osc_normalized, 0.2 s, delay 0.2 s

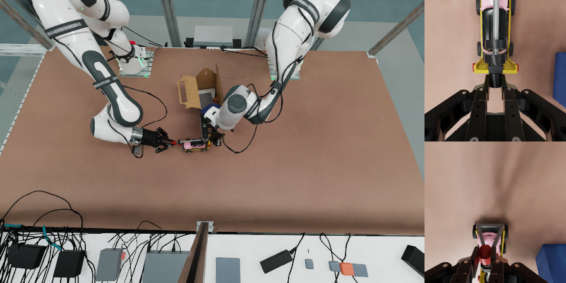R 572 -187 102, -7 65 -76, -99 -10 0, 20. L 545 31 103, 2 -24 -97, -99 -13 1, 20. Camera 839 28 932, -32 0 -95, -2 100 1

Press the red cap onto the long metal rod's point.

[0.002, 0.002, 0.003, 0.000, 0.000, 0.000, 1.00, 0.000, 0.000, 0.000, 0.000, 0.000, 0.000, 1.00]
